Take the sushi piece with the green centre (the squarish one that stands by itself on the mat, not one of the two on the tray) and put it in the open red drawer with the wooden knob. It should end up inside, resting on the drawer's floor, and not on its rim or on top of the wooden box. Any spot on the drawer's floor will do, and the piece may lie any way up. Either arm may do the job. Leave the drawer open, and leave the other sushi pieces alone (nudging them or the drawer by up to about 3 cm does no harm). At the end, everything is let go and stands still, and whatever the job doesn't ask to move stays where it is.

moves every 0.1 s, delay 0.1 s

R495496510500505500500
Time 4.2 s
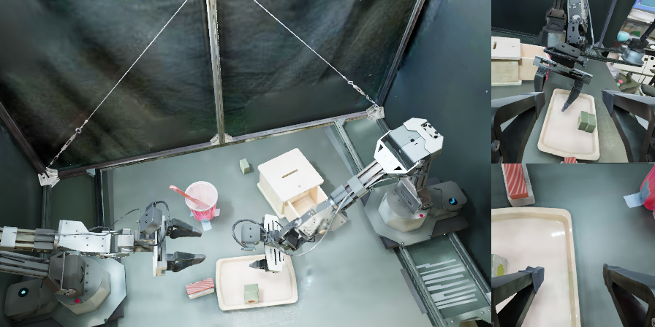C554 R507762365440580506503510400061 L480720353596523512482521596061

R491492520499509500500
R484486535498515500500
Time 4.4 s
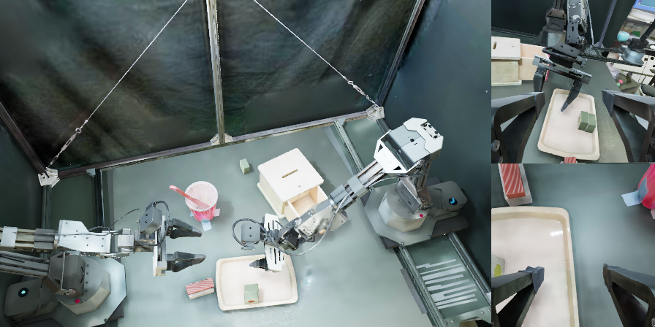C554 R507762368442581509498510401061 L480720353596523512482521596061

R478480544497520501500
R478475554496524501500
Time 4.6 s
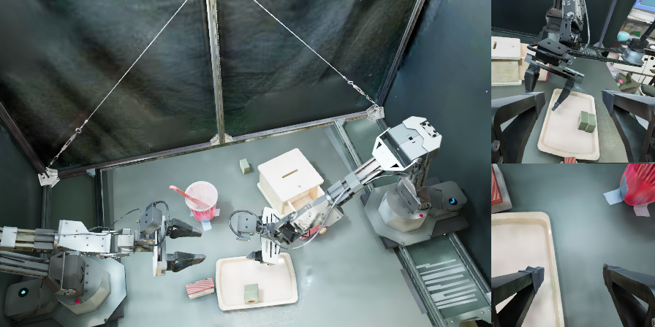C554 R504760375444581515487509401061 L480720353596523512482521596061

R479472560495527501500
R483471564494529500500
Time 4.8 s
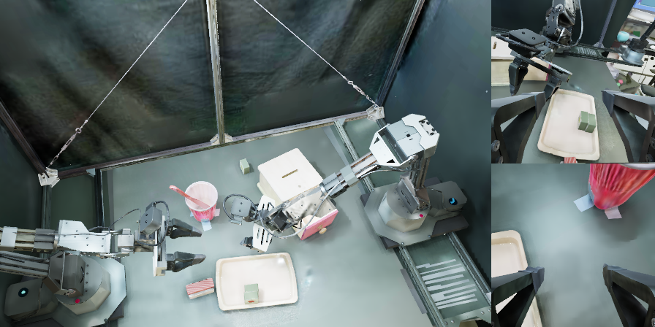C554 R501757386448582522472507404061 L480720353596523512482521596061

R486471565493529499500
R492472565492529498500
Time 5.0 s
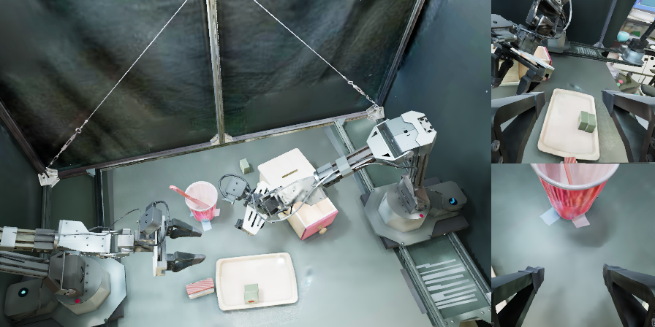C554 R499753398453584528455505411061 L480720353596523512482521596061

R496473566491529498500
R501478566489529497500
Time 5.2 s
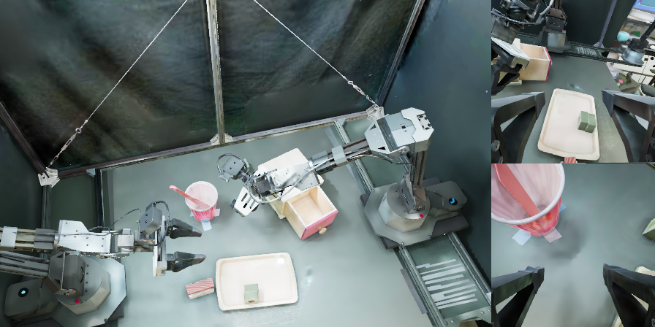C554 R499749409461587531440502420061 L480720353596523512482521596061

R504481564488529496500
R506486559487527496500
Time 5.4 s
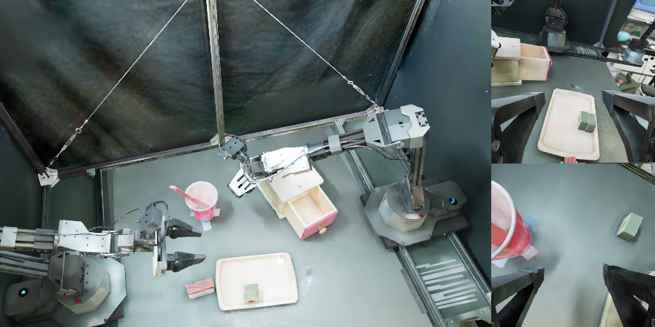C554 R500747421470590531426499432061 L480720353596523512482521596061

R508490554487524496500
R507498546487520495500
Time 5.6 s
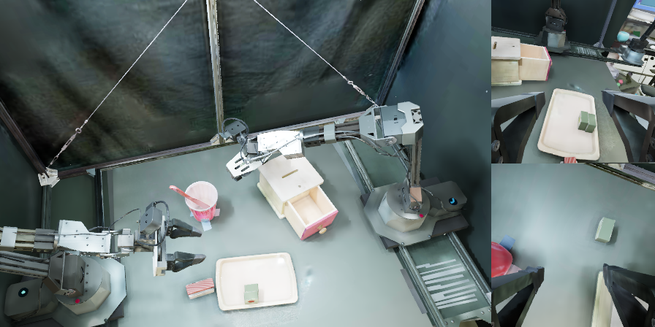C554 R503746431478593528417497445061 L480720353596523512482521596061

R506504541488518495500
R504511531490514495500
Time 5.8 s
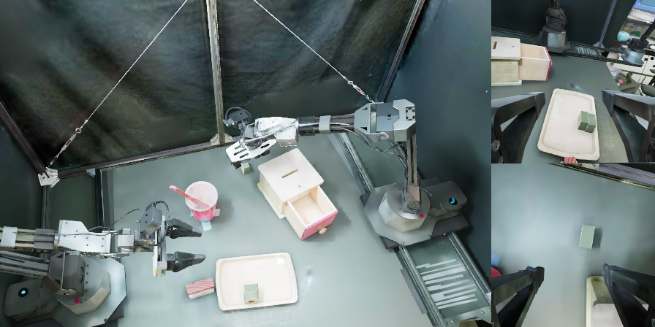C554 R505748438485596523411497455061 L480720353596523512482521596061

R502516523493510495500
R499516514495505496500
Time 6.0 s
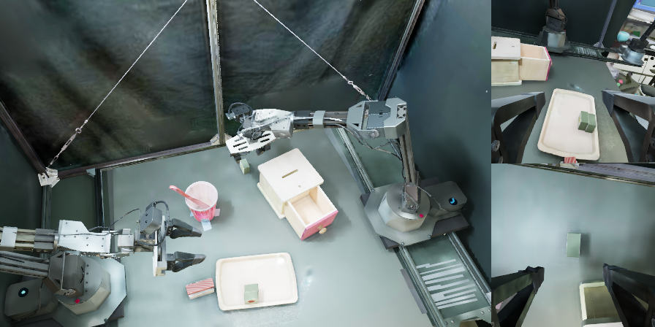C554 R506752443491598519407499462061 L480720353596523512482521596061

R498515509497503497500
R496509506
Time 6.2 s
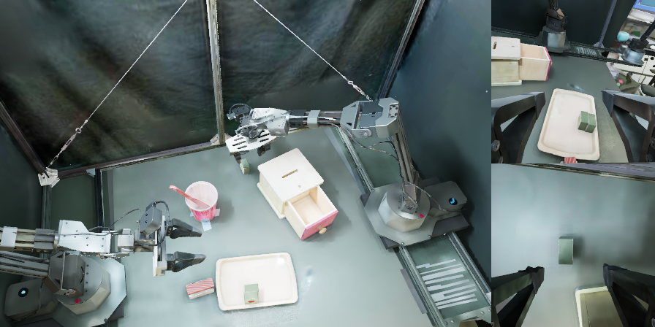C554 R507756444495598516407501464061 L480720353596523512482521596061

R496506505500501500500
R495501504
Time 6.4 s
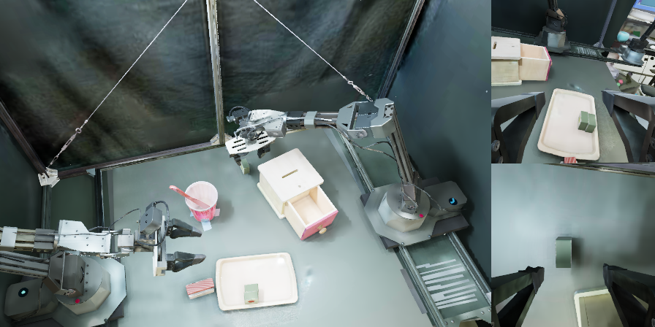C554 R507759444496599516407502464061 L480720353596523512482521596061

R494495503
R494493502
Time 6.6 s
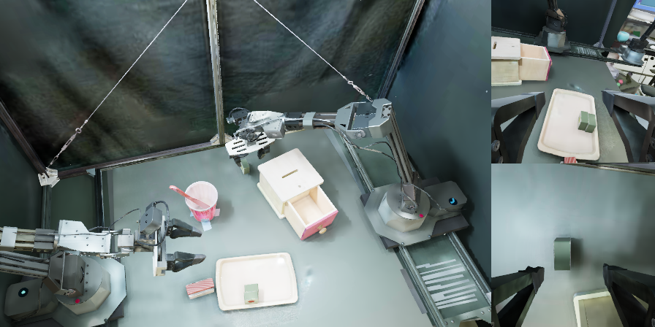C554 R507759445497599516407503464061 L480720353596523512482521596061

R495492503
R495493502
R495492503
R495493503
R495493503
R495493503
R495492503
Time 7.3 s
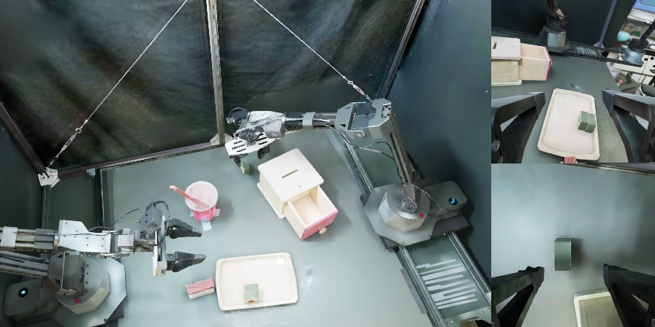C554 R507759445497599516407502464061 L480720353596523512482521596061

R496494502
R498495502
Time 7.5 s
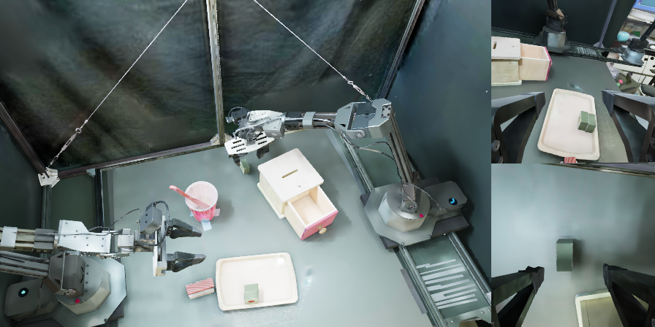C554 R506759445496599516407502464061 L480720353596523512482521596061

R498496501
R499497501
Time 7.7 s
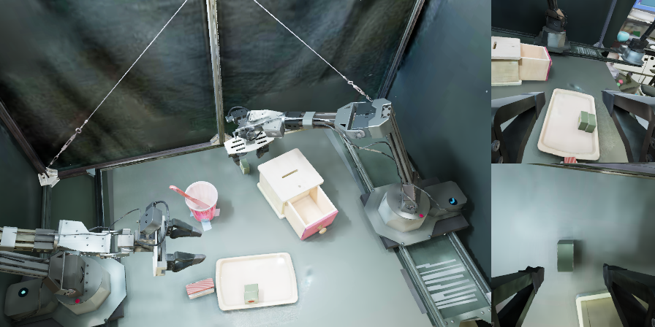C554 R506758445495599516407501464061 L480720353596523512482521596061

R499497501
R499497501
R499497501
R499497500
R499497501
R499497501
R499497500
R499497501
R497504501
R495511502
R495519503
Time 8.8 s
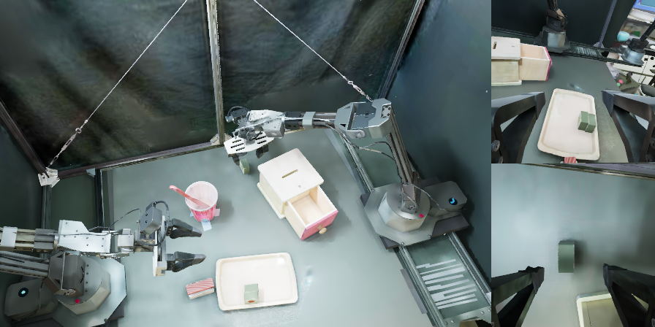C554 R505760445495599516407501464061 L480720353596523512482521596061

R496523503
R497522503
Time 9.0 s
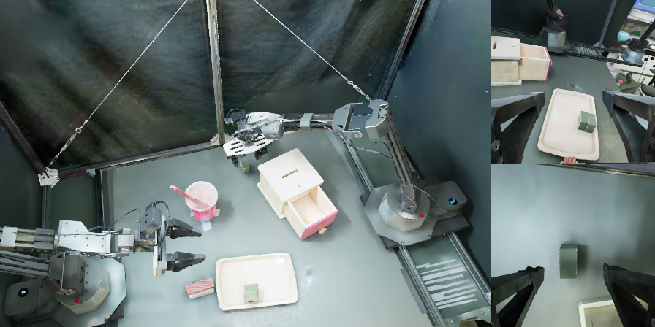C554 R504763446494598516407501464061 L480720353596523512482521596061

R499520503
R501516502
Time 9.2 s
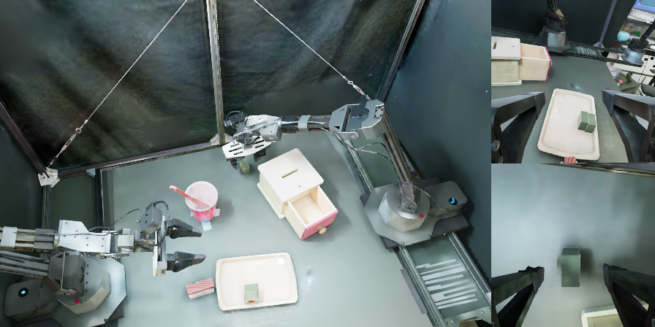C554 R504766446494598517407500464061 L480720353596523512482521596061

R501513501
R503509501
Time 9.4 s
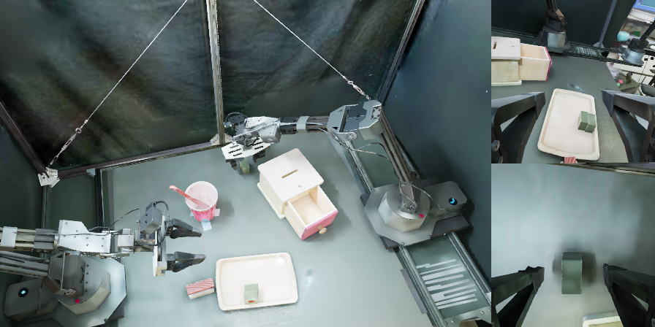C554 R503768447494598517407500464061 L480720353596523512482521596061

R503506499
R503504499
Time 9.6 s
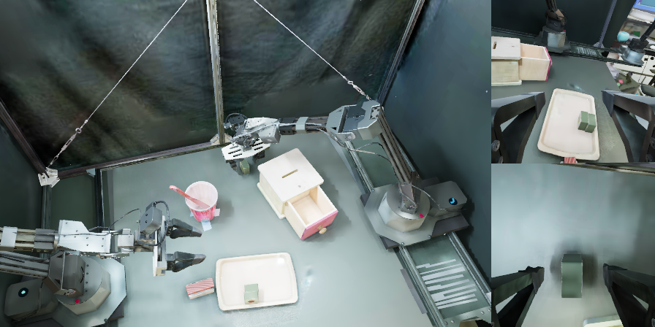C554 R503768447494598517407500464061 L480720353596523512482521596061

R504505499
R503504499
R503505499
R504505499
R503504499
R503504499
R504504498
R504503499
R503503499
R504504498
R504504499
R503503499
R503504499
R504504499
R503503499
R503504499499500498460
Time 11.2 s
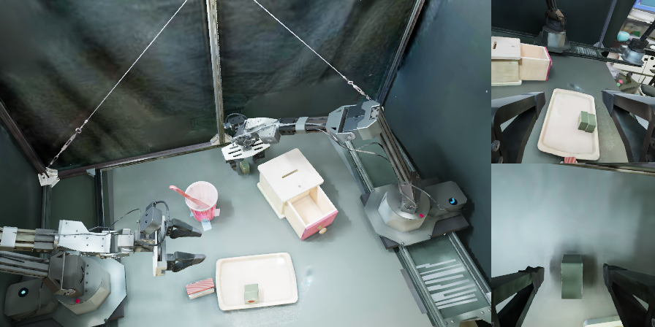C554 R503769447494598517407500464061 L480720353596523512482521596061

R504503499499500498460
R502503499499500499460
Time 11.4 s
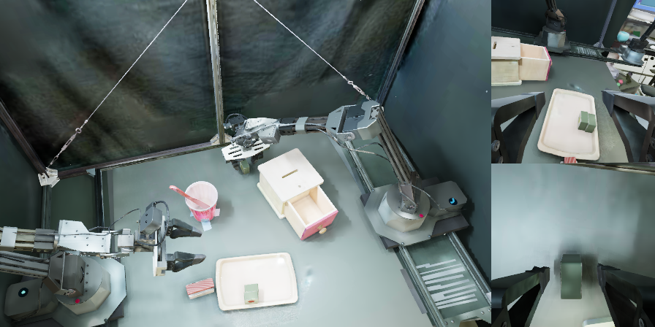C554 R504769447495599516407501464029 L480720353596523512482521596061

R501502499500500500471
R501502499500500500481
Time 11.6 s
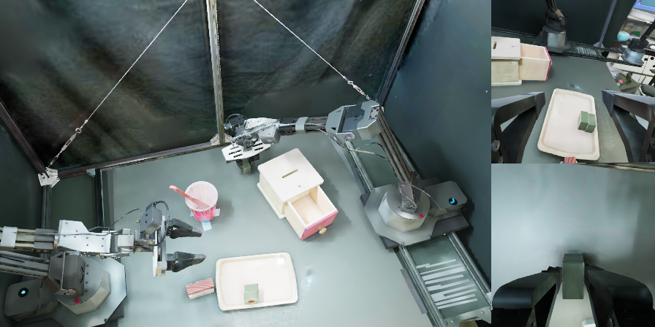C554 R504769447495599516406501465020 L480720353596523512482521596061

R501502499500500500481
R502502499500500499481
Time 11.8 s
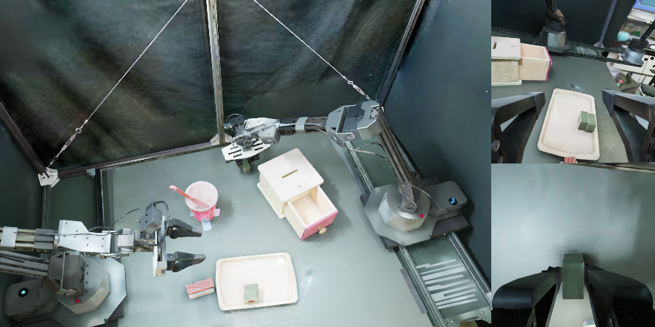C554 R503769447494598516407500464020 L480720353596523512482521596061

R502491499
R503480498
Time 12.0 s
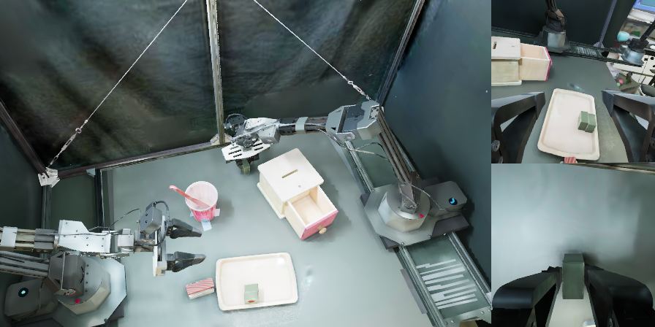C554 R504769447495599516407501465020 L480720353596523512482521596061

R503462497499499499490
R501444497
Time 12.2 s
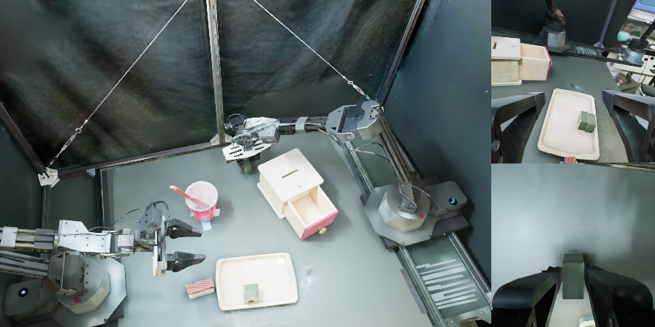C554 R505766447498599515406503465020 L480720353596523512482521596061

R503429494499498501490
R506423491498497501490
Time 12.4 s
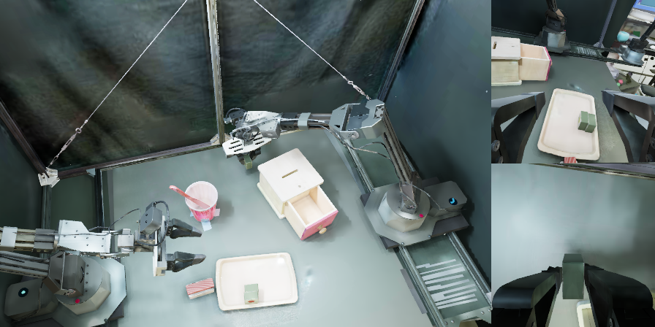C554 R505756446498599515407503464020 L480720353596523512482521596061

R512422486497497501490
R516423482497497501490
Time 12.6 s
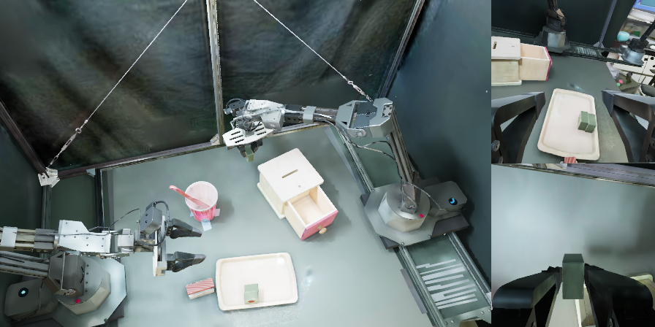C554 R507744444498599513407503462020 L480720353596523512482521596061

R522428475498497501490
R526432470498496500490
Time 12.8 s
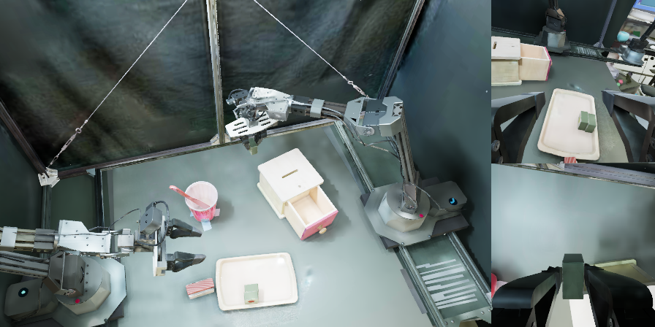C554 R511732442499599511407503462020 L480720353596523512482521596061

R533442461497496500490
R538451455497495500490
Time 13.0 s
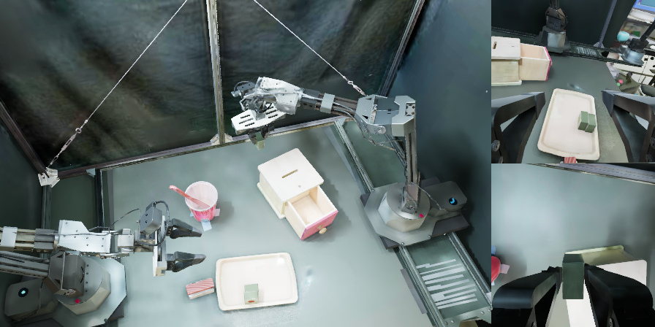C554 R516721437499600510408503461020 L480720353596523512482521596061

R545468449497495500490
R550485446497496499490
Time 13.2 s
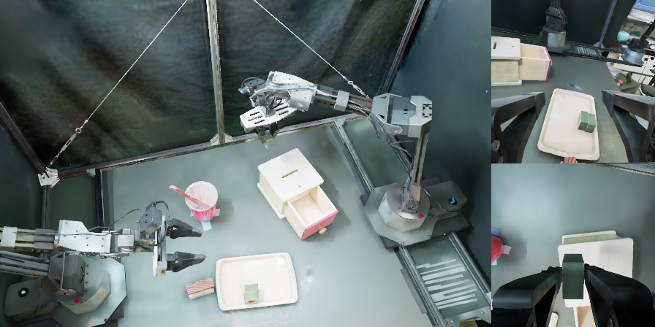C554 R523714429498600508409501458020 L480720353596523512482521596061

R550504447497496498490
R548516450497497498490
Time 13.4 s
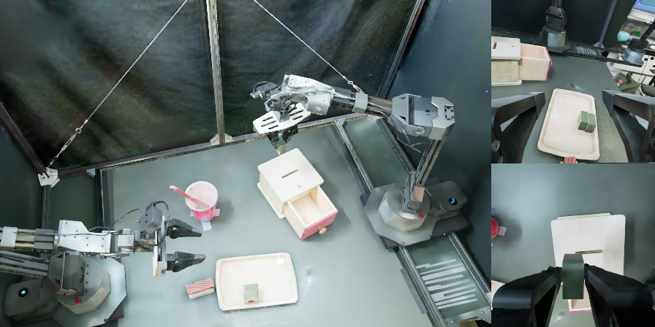C554 R532713420498600507410501457020 L480720353596523512482521596061

R543528456497497498490
R538533461497497498490
